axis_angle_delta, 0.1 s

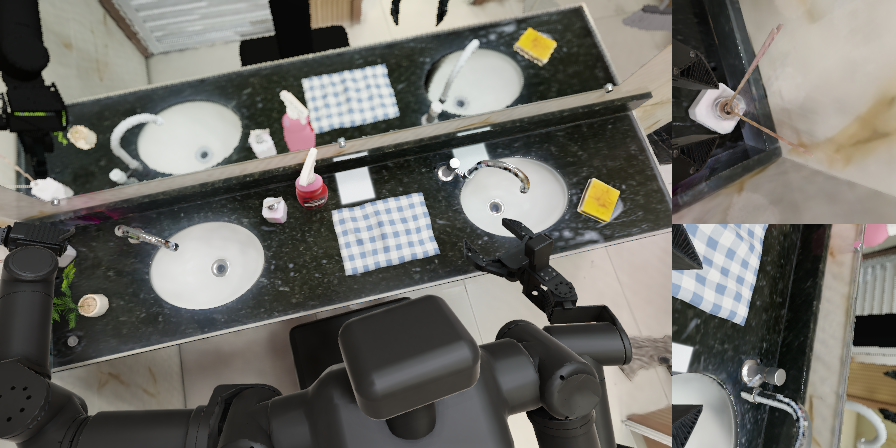R 270 -330 154, 80 21 -56, 27 -96 1, 108. L 455 753 153, 21 60 -77, 95 -32 1, 44. Camera 155 65 1029, 22 -5 -97, -21 -98 0

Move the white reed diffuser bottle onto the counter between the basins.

left position: 0.4 2.7 -3.2; rotation: 0.63 0.73 0.26 0.9; gripper: 4.4
